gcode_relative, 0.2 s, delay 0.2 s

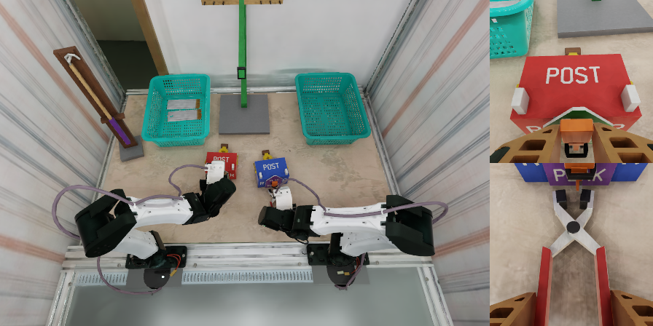R 146 -117 38, 57 11 -81, 17 -99 -1, 48. L 269 97 93, 88 -6 -47, -7 -100 -1, 19. Camera -172 -3 950, 49 0 -87, -1 -100 -1

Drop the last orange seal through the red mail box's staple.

T1 G91 G1 X-6.5 Y0.0 Z-0.4 A0.2 B-0.2 C-0.2 S47.6
T2 G91 G1 X0.0 Y0.0 Z0.0 A0.0 B0.0 C0.0 S5.8
